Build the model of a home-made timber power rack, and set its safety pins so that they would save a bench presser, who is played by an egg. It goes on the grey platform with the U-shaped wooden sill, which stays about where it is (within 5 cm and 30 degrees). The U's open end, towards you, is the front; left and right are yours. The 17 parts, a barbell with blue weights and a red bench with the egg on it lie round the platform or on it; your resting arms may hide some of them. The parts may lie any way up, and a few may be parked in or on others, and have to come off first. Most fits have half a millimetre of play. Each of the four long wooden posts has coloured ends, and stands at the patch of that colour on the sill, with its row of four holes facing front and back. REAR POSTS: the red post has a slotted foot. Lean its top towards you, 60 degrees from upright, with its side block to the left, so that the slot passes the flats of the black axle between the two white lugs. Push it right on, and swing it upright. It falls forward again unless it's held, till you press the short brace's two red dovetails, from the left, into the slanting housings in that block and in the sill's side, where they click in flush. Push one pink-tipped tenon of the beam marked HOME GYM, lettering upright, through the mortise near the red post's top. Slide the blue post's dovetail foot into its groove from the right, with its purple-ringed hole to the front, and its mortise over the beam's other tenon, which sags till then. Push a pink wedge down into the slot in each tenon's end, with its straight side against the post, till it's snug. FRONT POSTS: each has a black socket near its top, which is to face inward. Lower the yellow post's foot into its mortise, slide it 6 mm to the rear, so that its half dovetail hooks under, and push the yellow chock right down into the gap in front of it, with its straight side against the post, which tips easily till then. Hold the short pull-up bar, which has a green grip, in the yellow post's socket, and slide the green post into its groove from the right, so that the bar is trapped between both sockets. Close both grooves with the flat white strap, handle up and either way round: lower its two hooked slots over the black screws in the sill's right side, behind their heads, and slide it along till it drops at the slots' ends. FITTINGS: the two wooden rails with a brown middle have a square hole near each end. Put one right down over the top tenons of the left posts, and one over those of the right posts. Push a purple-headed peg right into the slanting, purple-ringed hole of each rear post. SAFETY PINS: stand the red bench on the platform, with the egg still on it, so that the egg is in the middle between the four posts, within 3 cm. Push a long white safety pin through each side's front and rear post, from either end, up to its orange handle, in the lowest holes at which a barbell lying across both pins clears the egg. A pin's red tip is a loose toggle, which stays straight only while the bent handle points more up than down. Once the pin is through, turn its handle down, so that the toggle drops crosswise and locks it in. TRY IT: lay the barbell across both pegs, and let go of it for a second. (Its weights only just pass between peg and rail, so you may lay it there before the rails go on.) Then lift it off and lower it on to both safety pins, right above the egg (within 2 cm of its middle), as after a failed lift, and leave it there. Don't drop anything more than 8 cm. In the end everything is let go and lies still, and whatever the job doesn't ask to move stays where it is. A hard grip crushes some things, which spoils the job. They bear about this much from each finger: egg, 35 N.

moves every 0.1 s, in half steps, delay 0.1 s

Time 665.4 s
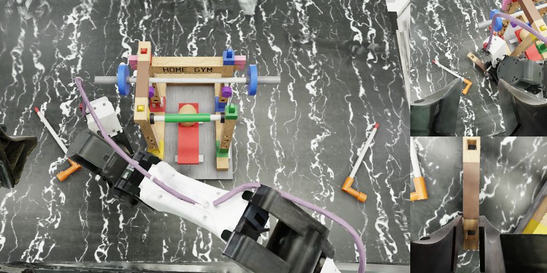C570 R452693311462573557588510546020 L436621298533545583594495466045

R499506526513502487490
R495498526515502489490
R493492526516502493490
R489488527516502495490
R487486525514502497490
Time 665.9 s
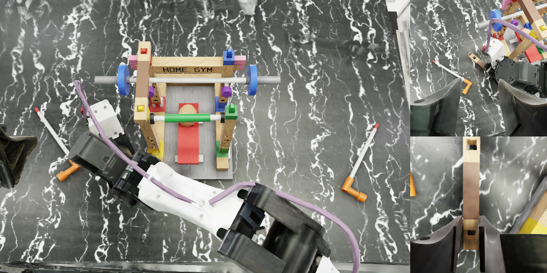C570 R454696311465574557588506546020 L436621298533545583594495466045

R487486525514504497490
R487486525514504497490
R489488523512502497490
R495492516508502498490
R499496510
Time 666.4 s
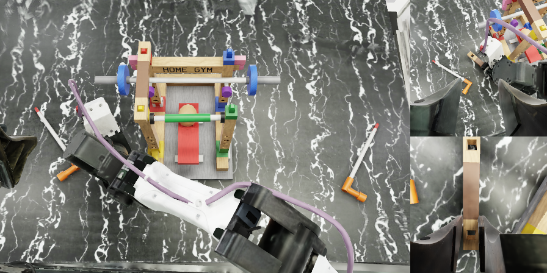C570 R452694314466572561589503546020 L436621298533545583594495466045

R500498506
hold
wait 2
R500508500
R500514500
R500520500
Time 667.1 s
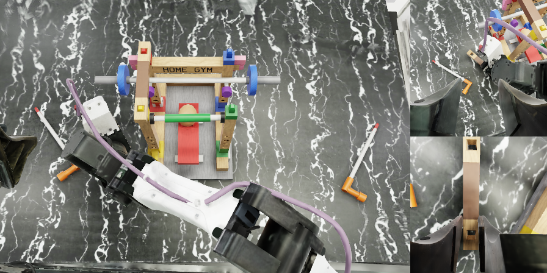C570 R452694315467571562589502546020 L436621298533545583594495466045

R498522500500500500490
R498522500
R498524500
R498518500
R500514500
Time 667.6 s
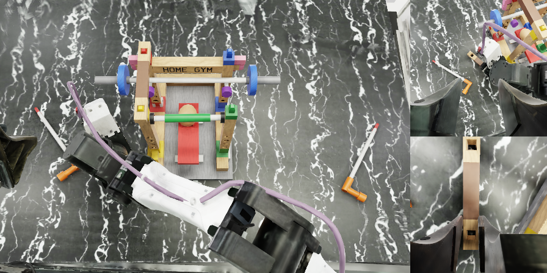C570 R452697315467572561589501546020 L436621298533545583594495466045

R502512498
R504512498
R504512498
R504512498
R506514496
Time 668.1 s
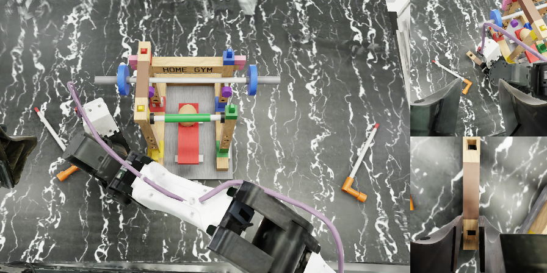C570 R451697315466571562589502546020 L436621298533545583594495466045

R508514496
R506510496
hold
hold
hold
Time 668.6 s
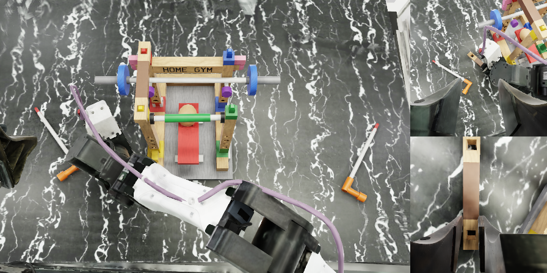C570 R452699315467571562589502546020 L436621298533545583594495466045

hold
R500500500500500500514
R502500500500500500511
R502500500500500500510
hold
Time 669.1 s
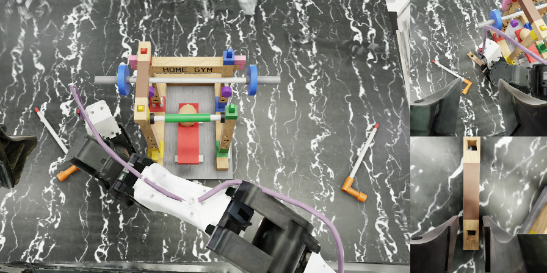C570 R452699315467571562589502546031 L436621298533545583594495466045

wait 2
R506492492
R509482484
R511472477
R516462469
R518450461
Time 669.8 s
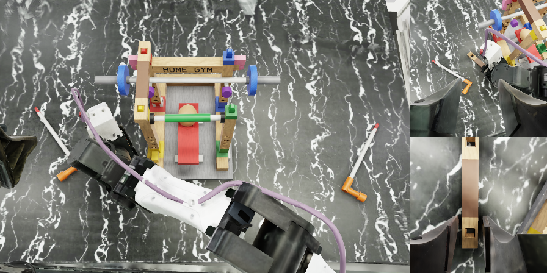C570 R454699313467571562589501546031 L436621298533545583594495466045

R520440461
R514424463502504498500
R508414470506506496500
R494424490510506499500
R479434511514504505500
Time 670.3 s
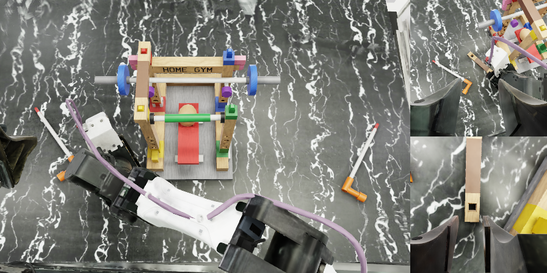C570 R456695306470573562588495547031 L436621298533545583594495466045

R471438527517504511500
R470446536517502515500
R470452536519500517500
R468456538519500519500
R474462535517500519500
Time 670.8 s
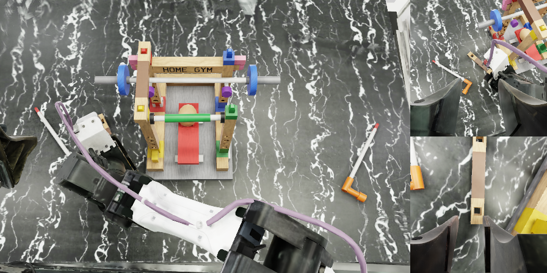C570 R452690308467566567588496547031 L436621298533545583594495466045

R482472535517500517500
R492482532515500515500
R498484532515502515500
R502484534515502517500
R504484534515504517500
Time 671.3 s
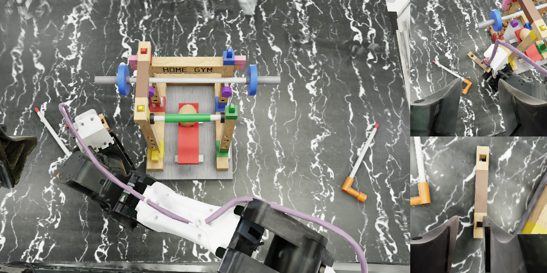C570 R450690312462558572588499548031 L436621298533545583594495466045

R502486532513504515500
R500482532513504515500
R495480528511502513500
R497490526508502510500
R497496524504502508500
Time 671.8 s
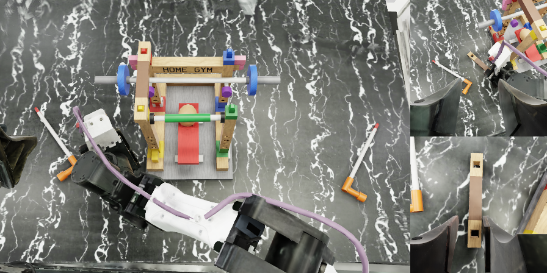C570 R451691315460553575588501547031 L436621298533545583594495466045

R497502524504502506500
R499508520
R499510516
R501506512
R501500512
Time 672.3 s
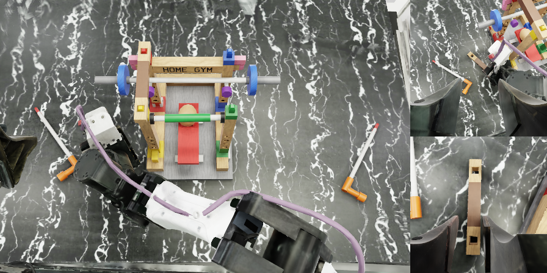C570 R451692317459551576588501547031 L436621298533545583594495466045

R501498512
R501498512
R501500510
R498500508
R496500502
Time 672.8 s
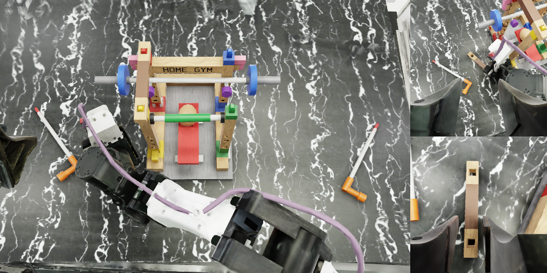C570 R451692318460550576589502546031 L436621298533545583594495466045

R494498500
R494494500
R494494500
R494492500
R494494500
R494494500
R494494500
R494494500
R496494498
R498498498
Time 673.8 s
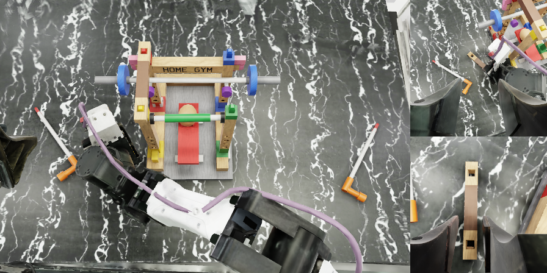C570 R451692318459550577589502546031 L436621298533545583594495466045

hold
hold
R500500498498500500514
R500500498498500500514
R500500498498500500510
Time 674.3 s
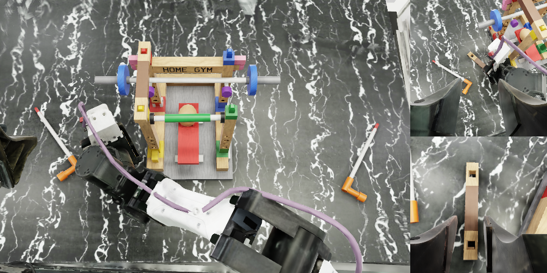C570 R451692318459550576589502546043 L436621298533545583594495466045

hold
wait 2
R498508506500500500500
R497518512502500500500
R495524516
R495530520
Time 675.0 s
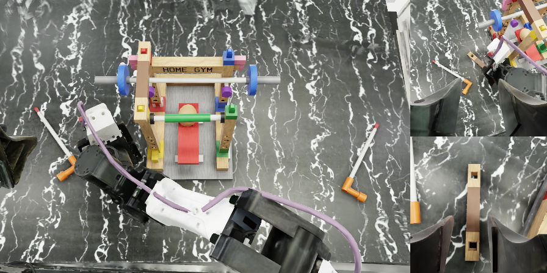C570 R450692319459550576589502546044 L436621298533545583594495466045

R495522518
R493512518
R491506518504500504500
R491504516504500504500
R495510516
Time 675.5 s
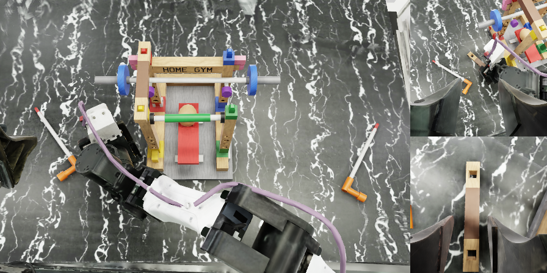C570 R449696321459551576589502546044 L436621298533545583594495466045

R495514516
R495512516
R497508514
R499504512
R499500510
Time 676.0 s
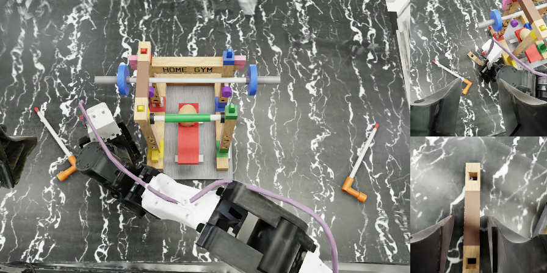C570 R448698322459551576589502546044 L436621298533545583594495466045

R498500508
R498500508
R498500508
R500500508
R500502506
hold
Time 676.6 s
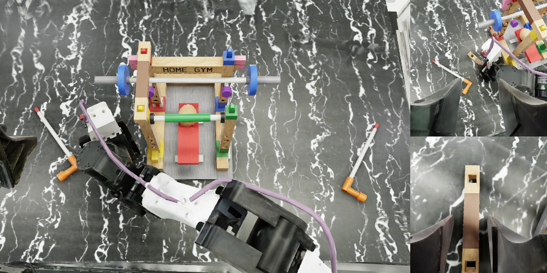C570 R448698323459550577589502546044 L436621298533545583594495466045

hold
hold
hold
R500500498500500500465
R500502498500500500465
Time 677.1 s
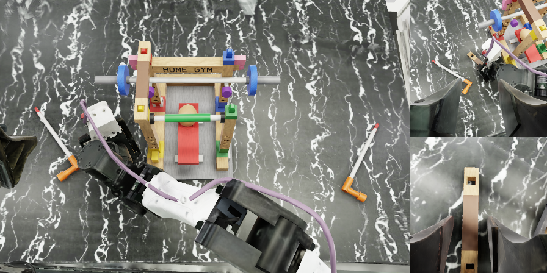C570 R448698323459549577589502546027 L436621298533545583594495466045

R500502498500500500474
R500502498500500500490
R500500498500500500490
R500500498500500500490
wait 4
R502480500
R502460500
R496442492
R487426481
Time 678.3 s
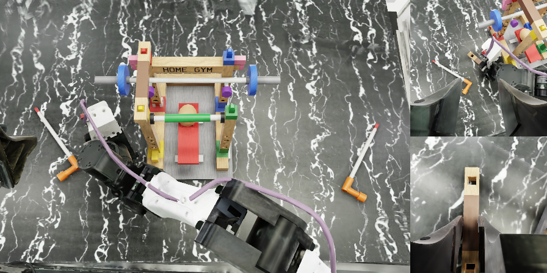C570 R448698323459549577589502546020 L436621298533545583594495466045

R484388463500494502490
R483350449502492506490
R486358459504494508490
R498342460507494512490
R514348461505494510490
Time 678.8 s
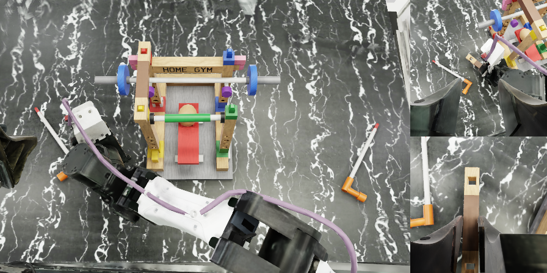C570 R444682316454548575586503551020 L436621298533545583594495466045

R534354454502492506490
R546352452502492506490
R557360445502490506490
R567376441500490502490
R581390442498490500490
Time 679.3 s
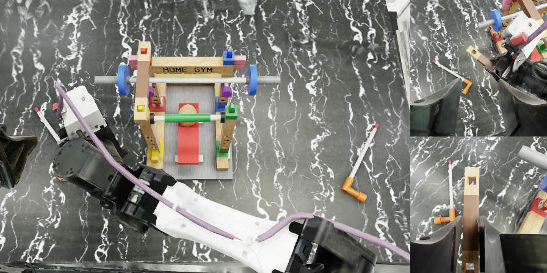C570 R449655311448541575584508554020 L436621298533545583594495466045

R591394443498492502490
R605398445498494502490
R613400446498494504490
R622406448498496506490
R627416447496498506490
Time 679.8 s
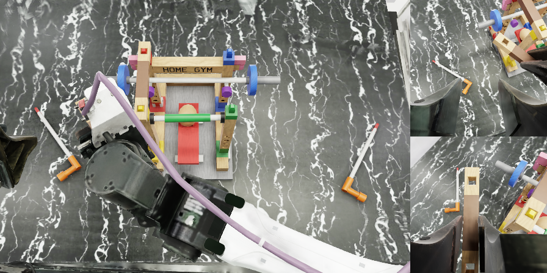C570 R464631302442535574581514557020 L436621298533545583594495466045

R622440458494502504490
R610460462494504502490
R598480467492504500490
R573504474490502497490
R575506476490504499490
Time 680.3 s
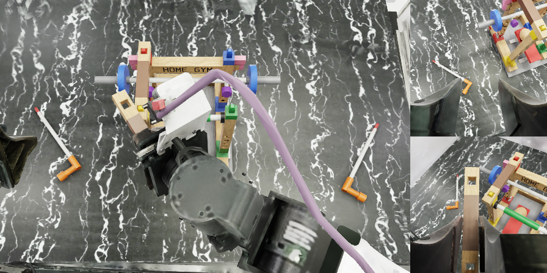C570 R483616296441529576581518556020 L436621298533545583594495466045

R579500476490506503490
R593496471490508505490
R577492476490506505490
R579492476490510506490
R581502478490512506490
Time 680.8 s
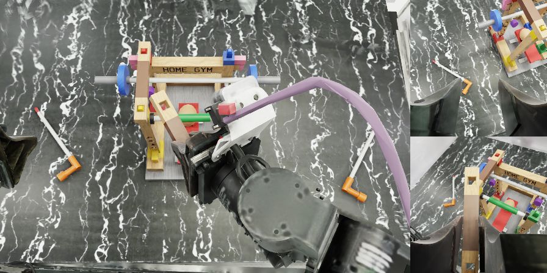C570 R496610293443526578582523553020 L436621298533545583594495466045

R591506477488514505490
R577510480490512505490
R579506484488514505490
R579510486486518505490
R592516489484524505490
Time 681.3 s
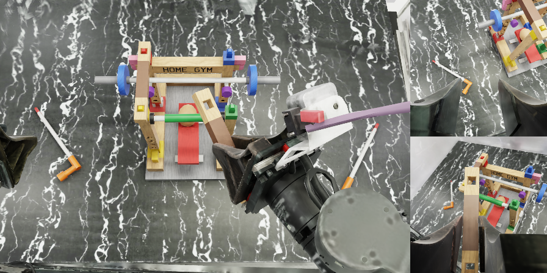C570 R510606291448524582585529545020 L436621298533545583594495466045

R573514488486518503490
R576504498486526505490
R579498512484534503490
R571496516486532503490
R558490539486538497490
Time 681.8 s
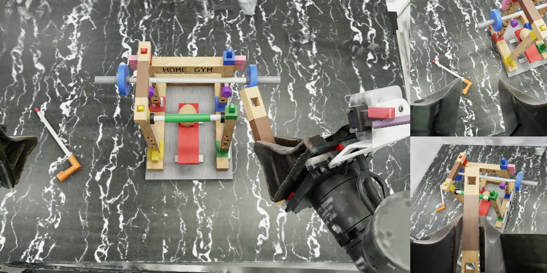C570 R524604292460527588589534530020 L436621298533545583594495466045

R541496560486538491490
R529498559485534489490
R512516570485530485490
R501530568485524481490
R498526572487524481490
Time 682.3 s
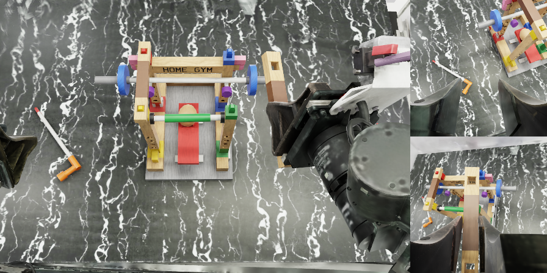C570 R525605305477536590595528513020 L436621298533545583594495466045

R494518574491522480490
R490526573493518480490
R499524550493514482490
R500526544495512482490
R498518542499510484490
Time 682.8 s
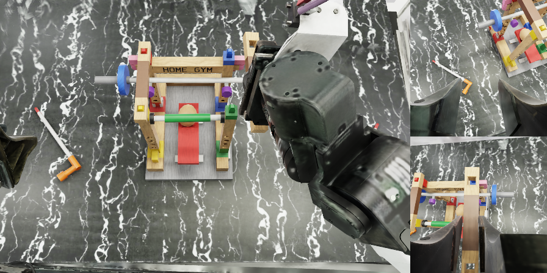C570 R520613318488545589598518504020 L436621298533545583594495466045

R498518542501508486490
R496524542499508486490
R498520538501506488490
R498516534503506490490
R501510528506506492490
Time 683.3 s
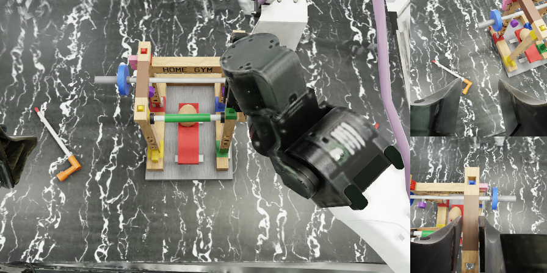C570 R516620324492549587599510503020 L436621298533545583594495466045

R503508524506506494490
R503514522504506494490
R503522520502506492490
R505528516500506492490
R509532514500506492490
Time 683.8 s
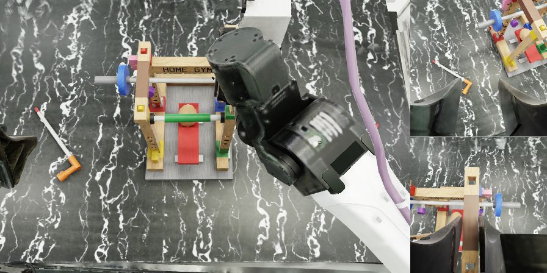C570 R513622328493548588600508503020 L436621298533545583594495466045

R510532509500506492490
R512532507500506492490
R512530505500506492490
R512530505500506492490
R512528503500506492490
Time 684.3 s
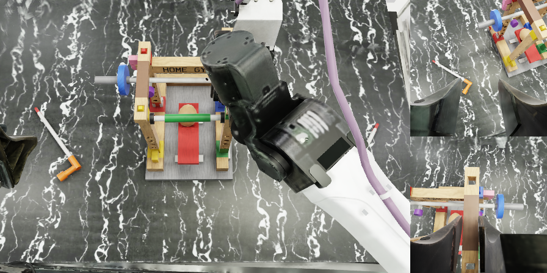C570 R513626329493548587600507503020 L436621298533545583594495466045

R512522503500506494490
R512518501500506494490
R514514501500504494490
R514516501500504494490
R514516499500504492490
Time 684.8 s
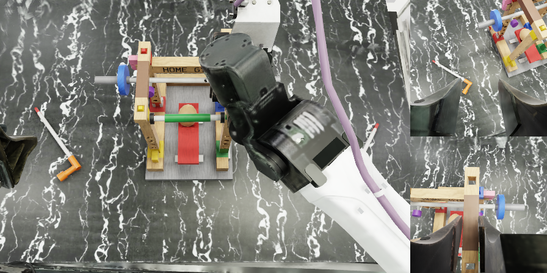C570 R513627330494548588600507503020 L436621298533545583594495466045

R514516499498506494490
R514510499500506494490
R510504499
R508504498
R504502498
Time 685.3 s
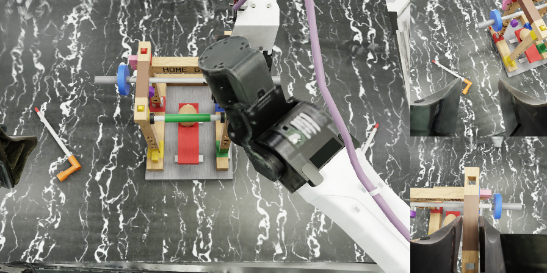C570 R514629330497548588600504501020 L436621298533545583594495466045

hold
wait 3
R496504500
R494508504
R494510506
R494508506
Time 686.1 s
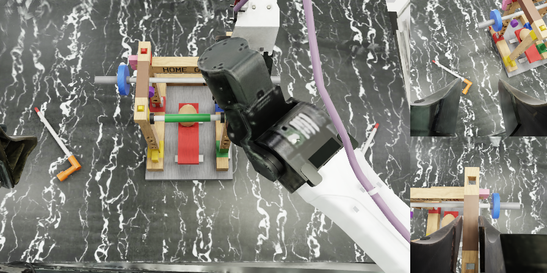C570 R515629330498548588600504500020 L436621298533545583594495466045

R492506506
R492506506
R492506506
R494506506
R494506504
R494506504
R496504502
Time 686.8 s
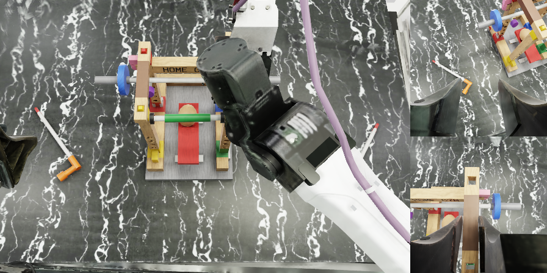C570 R514630330498548588600504500020 L436621298533545583594495466045

hold
hold
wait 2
R500506498498498498490
R502512496496498496490
R502512496
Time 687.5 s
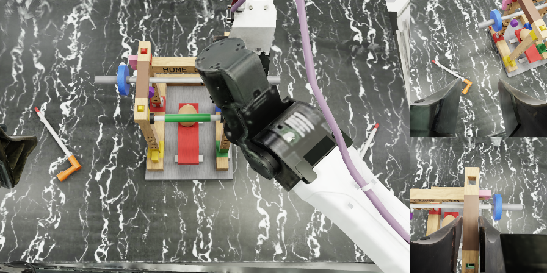C570 R514630331498548588600504500020 L436621298533545583594495466045

R502512496
R502512496
R502512496
R500508498
hold
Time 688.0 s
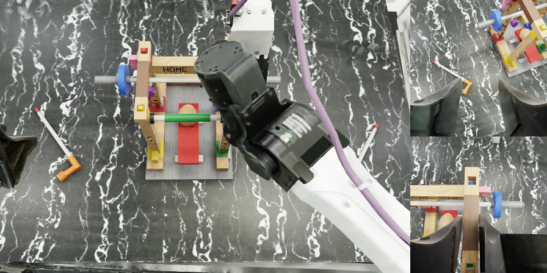C570 R514633330498549587600503500020 L436621298533545583594495466045

hold
R498504496
R498510498
R498512498
R500512496498498498490
R500504496
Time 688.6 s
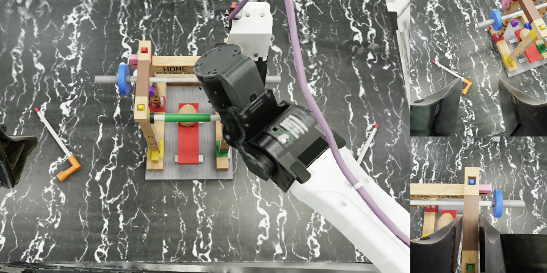C570 R514635330498550587600502500020 L436621298533545583594495466045

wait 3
R500506498
R502512498
R502512498
R502510498498498498490
R502514494
